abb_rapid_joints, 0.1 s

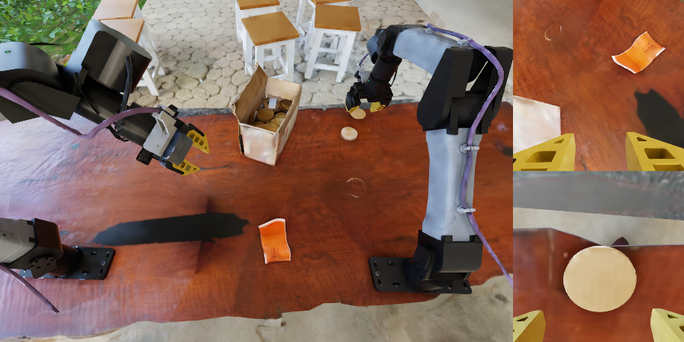R joints 2 142 127 -69 0 -2, 506 -379 36, 11 0 -99, 8 -100 1, 63. L joints -53 79 71 -43 30 61, 148 64 228, -8 -73 -68, -83 42 -36, 28. Camera -91 -58 552, 55 4 -84, 4 -100 -2
T_ROB_R: MoveAbsJ [2.4,141.8,127.3,-69.0,0.3,-2.0], vmax, fine, tool0;
T_ROB_R: g_MoveTo 63.0;
T_ROB_L: MoveAbsJ [-53.2,79.3,71.3,-43.4,30.0,61.1], vmax, fine, tool0;
T_ROB_L: g_MoveTo 27.7;

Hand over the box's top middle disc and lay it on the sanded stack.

T_ROB_R: MoveAbsJ [2.0,143.7,129.3,-67.3,-0.4,-2.9], vmax, fine, tool0;
T_ROB_R: g_MoveTo 63.9;
T_ROB_L: g_MoveTo 27.6;
